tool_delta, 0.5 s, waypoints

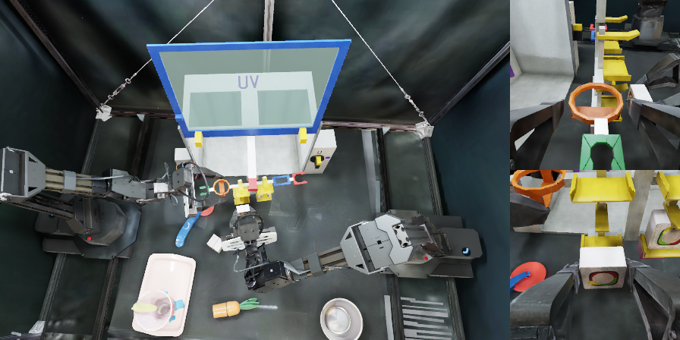R -28 884 242, -17 32 93, 98 1 18, 37. L -90 842 300, 95 28 15, 16 1 -99, 61. Camera 1000, 1 92 39, 100 -1 0

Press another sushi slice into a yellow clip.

R507501501501500501463 L493501504499497501445
